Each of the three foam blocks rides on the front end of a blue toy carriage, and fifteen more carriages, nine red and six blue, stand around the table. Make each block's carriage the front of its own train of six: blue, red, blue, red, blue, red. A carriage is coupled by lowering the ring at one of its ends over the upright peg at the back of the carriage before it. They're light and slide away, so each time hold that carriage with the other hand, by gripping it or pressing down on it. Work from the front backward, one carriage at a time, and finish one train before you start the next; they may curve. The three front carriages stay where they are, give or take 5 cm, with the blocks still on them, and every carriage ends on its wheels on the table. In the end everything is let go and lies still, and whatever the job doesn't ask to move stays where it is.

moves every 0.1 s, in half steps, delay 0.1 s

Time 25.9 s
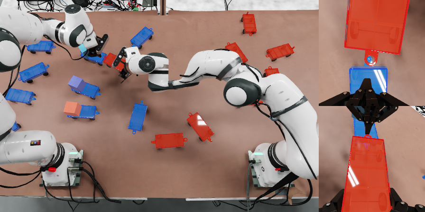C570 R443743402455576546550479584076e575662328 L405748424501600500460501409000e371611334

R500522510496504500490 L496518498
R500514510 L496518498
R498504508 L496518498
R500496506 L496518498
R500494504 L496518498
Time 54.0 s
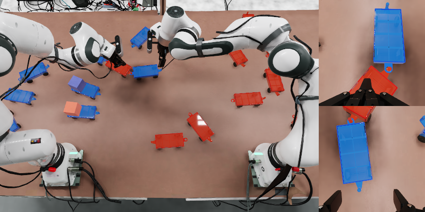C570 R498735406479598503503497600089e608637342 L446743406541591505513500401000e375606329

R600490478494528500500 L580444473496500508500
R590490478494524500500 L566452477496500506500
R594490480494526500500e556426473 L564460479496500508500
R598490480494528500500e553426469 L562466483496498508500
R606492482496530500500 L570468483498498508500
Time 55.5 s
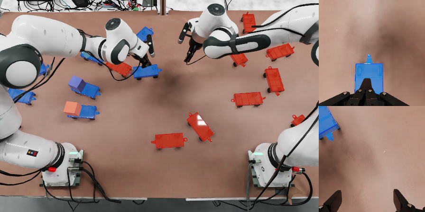C570 R540734413480598510541499591089e631618335 L484736398535594504510501400000e393608326

R602496484498530498500 L508516504
R612496488498534498500 L504516504
R592496486498530498500 L502510504
R598496486498530500500 L504502506
R600496486498532500500 L504494506
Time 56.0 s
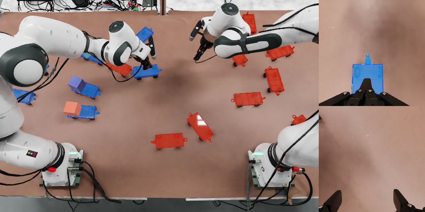C570 R553734415482598512551499586089e636614332 L484740398534594503509500400000e394610328

R612496488498534500500 L504490506
R594496486498530498500 L504488504
R596496486498530498500e505456452 L504488504
R598496486498532500500 L504488504
R610496488498536500500 L504488504
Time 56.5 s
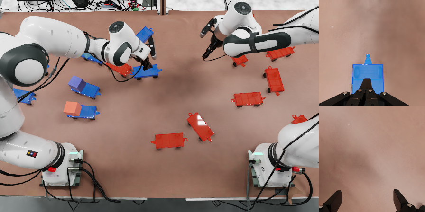C570 R567734417483598513562500578089e640611328 L484741398534594503509500400000e394611329

R594494484498530498500 L504488504
R598494486500530498500 L504488504
R600494486500532500500 L502488504
R608496488500536500500 L500492502
R592496484498530500500 L498494500
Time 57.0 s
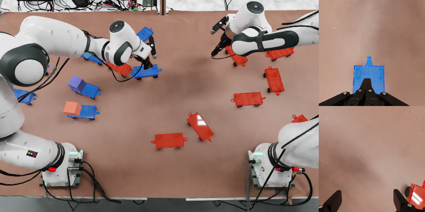C570 R583734420485598516573500568089e643608325 L485740399534594504511500401000e394611329

R594498484498532500500 L496496498
R596498486498534500500 L496496498
R608498488500536500500 L496496498
R588496484500530500500 L496496498
R592498484500530500500 L496496498
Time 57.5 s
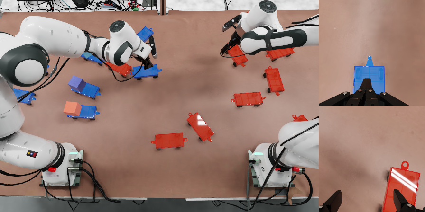C570 R596735422488598517581500559089e646607323 L485740399534594504511500401000e394611329

R592502484498532500500 L496496498
R596504484498534500500 L496496498
R586502485500532500500 L496496498
R568514481500526500500 L496496498
R550522477500522500500 L496496496
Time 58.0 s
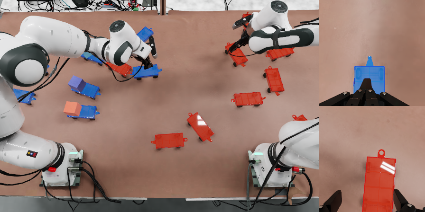C570 R611737425490598518588500547089e649606322 L485740399534594504512500401000e394611329

R538526475500518500500 L496496496
R530528479500516500500 L496496496
R524526482500514500500 L496498496
R518526484500512500500 L496498496
R516526486500510500500 L496498496
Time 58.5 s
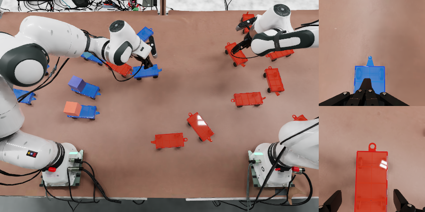C570 R615740423491598518590500543089e650607322 L485739399534594504512500401000e394611329

R514528486500510500500 L496500496
R514528488500510500500 L496500496
R514526488502510500500 L496500496
R514520490502510500500 L496500494
R516514490502510500500 L496500494
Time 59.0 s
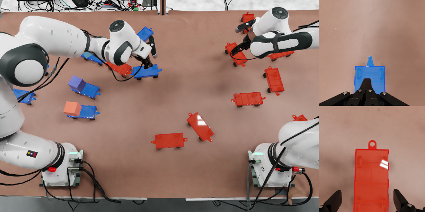C570 R615743423491598518590500543089e650608324 L485739399534594504512500401000e394611329

R516510488500508500500 L496500494
R516506488500508500500 L496500494
R516506488500508500500 L496500494
R516506488500508500500 L496500494
R516506488500508500500 L498500496
R516506488500508500500
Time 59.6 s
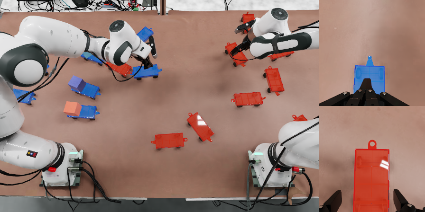C570 R615744423491598518590500543089e650609324 L485739399534594504512500401000e394611329

R514506488500508500500
R510504490500506500500
R506500492
R504496494
R502496496
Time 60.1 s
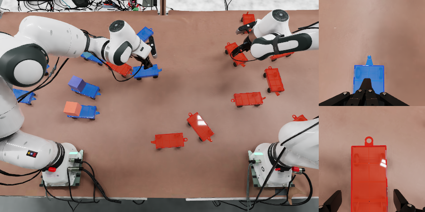C570 R616745422491598518592501540089e650609324 L484739399534594504512500401000e394610328

R502496496
R502496496
R502496496
R502496496
R502496496
R504496496
R504496496
R504496496
R504496496
R508500494 L500510500
R514504492 L500520500
R512510494 L500528500
R510516496 L502534502
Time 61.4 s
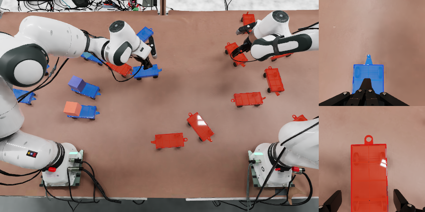C570 R617746421491598518592501539089e650609324 L484740398533594503511500401000e394611329

R504518498 L506536506
R500522500 L510538508
R496530502 L512538510
R494536504 L514538512
R492544506 L516536514504500494500
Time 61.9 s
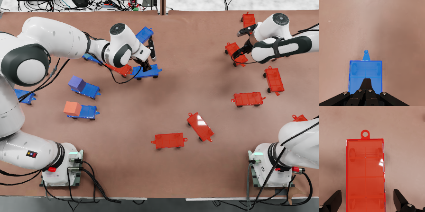C570 R619748420493598519592499539089e650609324 L482744397532595502511499401000e395612329

R490550508 L516534514504500494500
R490544508 L516530514504500494500
R492538510 L514528516
R492526514 L514524516
R494518516 L514522516
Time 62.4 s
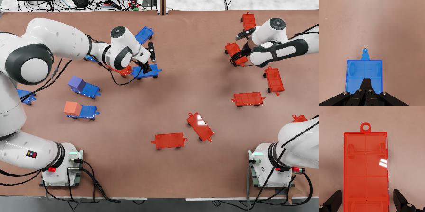C570 R618754419492598519592500539089e650611327 L482748397532595502511499401000e396614331

R494512516 L514518516
R494512518 L514518516
R494512518500498502460 L514518516
R494512518500498502460 L514518516
R494512516500498502460 L514518512
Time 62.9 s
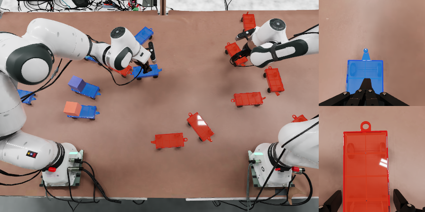C570 R618754419492598519592500539080e650612327 L483748397533594503512500401000e396614331

R494512516500498502460 L510518508
R494512516500498502460 L508518504
R494512516500498502460 L504518500
R494512516 L504518500
R494512514 L504518500
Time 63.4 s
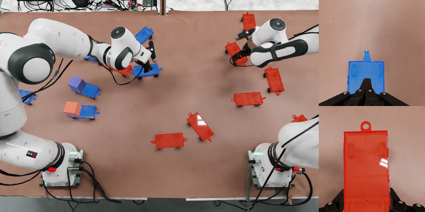C570 R618754420492598519592500539072e650612327 L484748399534594505512501401000e396615332

R494512510 L504518498
R494512506 L504518498
R496494500 L504518498
R496476498 L504518498
R492446496 L504518498
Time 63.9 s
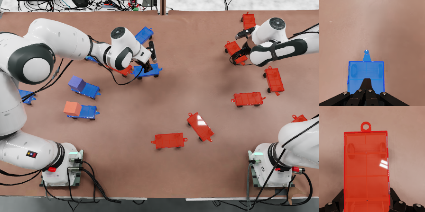C570 R618754422492598520592500539072e651612327 L484748399534594505512501401000e396615332

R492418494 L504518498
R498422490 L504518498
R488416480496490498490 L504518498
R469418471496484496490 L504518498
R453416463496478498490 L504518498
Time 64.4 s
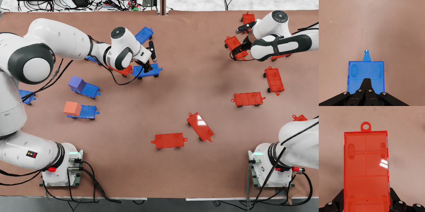C570 R614743424491597521591500542072e650609324 L484748399534594505512501401000e396615332

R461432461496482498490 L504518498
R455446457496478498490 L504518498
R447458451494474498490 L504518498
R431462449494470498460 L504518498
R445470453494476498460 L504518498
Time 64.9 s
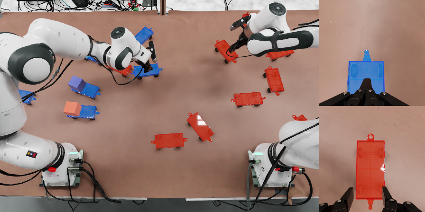C570 R602734421488597519583499555041e648605320 L484748399534594505512501401000e396615332

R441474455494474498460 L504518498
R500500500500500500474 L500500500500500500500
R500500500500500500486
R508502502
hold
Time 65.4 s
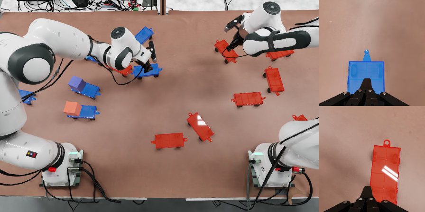C570 R597733420487597519580499560000e646604320 L484748399534594505512501401000e396615332

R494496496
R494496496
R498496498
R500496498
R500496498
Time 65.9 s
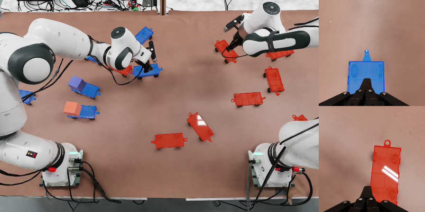C570 R596733420487597519580499560000e646604320 L484748399534594505512501401000e396615332

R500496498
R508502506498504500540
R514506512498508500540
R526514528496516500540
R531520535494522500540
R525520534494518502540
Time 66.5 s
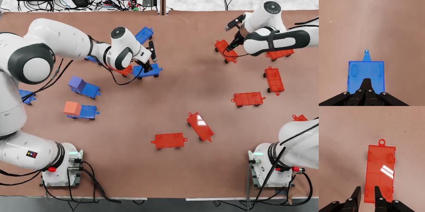C570 R599733423489597520582498557033e646605321 L484748399534594505512501401000e396615332

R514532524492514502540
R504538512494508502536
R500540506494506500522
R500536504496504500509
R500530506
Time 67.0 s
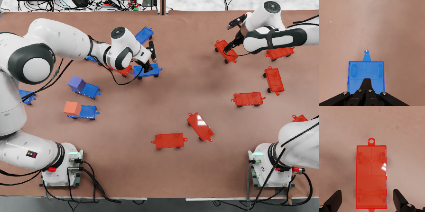C570 R602738426489598518586500551089e647608325 L484748399534594505512501401000e396615332

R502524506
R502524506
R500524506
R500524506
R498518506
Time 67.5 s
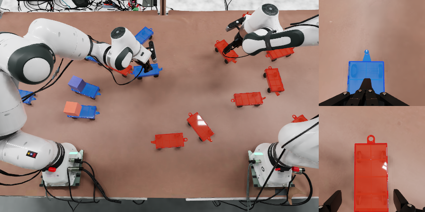C570 R602742426489598517586501551089e647610327 L484748399534594505512501401000e396615332

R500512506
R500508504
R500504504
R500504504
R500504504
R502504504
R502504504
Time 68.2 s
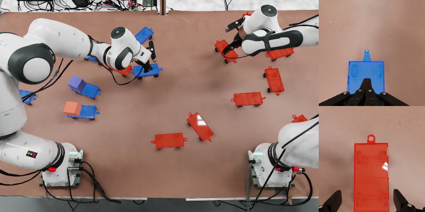C570 R602744426489598517586501551089e647611328 L484748399534594505512501401000e396615332

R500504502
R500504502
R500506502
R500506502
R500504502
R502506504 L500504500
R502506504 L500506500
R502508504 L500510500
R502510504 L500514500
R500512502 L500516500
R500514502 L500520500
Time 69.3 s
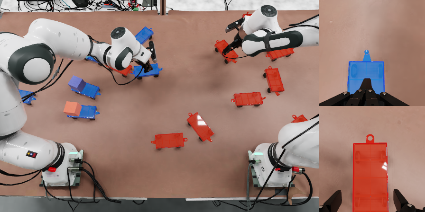C570 R603744426489598517586501551089e647612328 L484748399534594505512501401000e396615332

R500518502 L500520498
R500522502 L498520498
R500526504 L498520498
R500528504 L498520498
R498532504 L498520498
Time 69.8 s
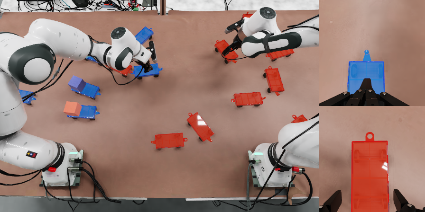C570 R603747426489598517586501551089e647613329 L484748399534594505512501401000e396615332

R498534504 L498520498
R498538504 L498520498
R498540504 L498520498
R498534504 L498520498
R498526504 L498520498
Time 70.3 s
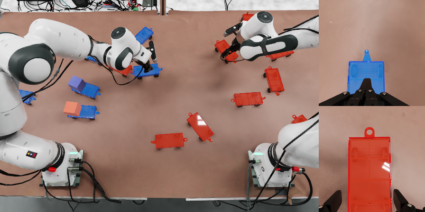C570 R603754426489598517586501551089e647616332 L484748399534594505512501401000e396615332

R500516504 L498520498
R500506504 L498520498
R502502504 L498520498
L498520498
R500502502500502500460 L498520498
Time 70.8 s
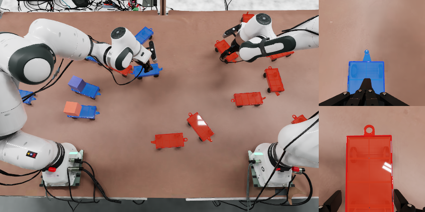C570 R603755427489598517586501551089e647618334 L484748399534594505512501401000e396615332

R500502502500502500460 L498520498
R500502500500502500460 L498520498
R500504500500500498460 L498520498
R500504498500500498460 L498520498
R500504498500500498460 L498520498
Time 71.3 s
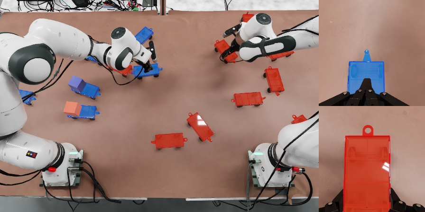C570 R602755427489598517586501551072e647618334 L484748399534594505512501401000e396615332

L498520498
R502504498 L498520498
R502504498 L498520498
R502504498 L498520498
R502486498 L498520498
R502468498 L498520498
